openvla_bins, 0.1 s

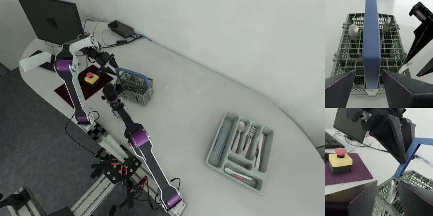R -291 -144 876, -25 -67 70, 91 -41 -6, 29. L -286 -227 900, 68 57 45, -36 80 -47, 34. Camera 816, -1 -52 -85

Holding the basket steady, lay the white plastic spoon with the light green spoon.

128 128 129 128 128 128 82 129 129 129 127 128 128 96
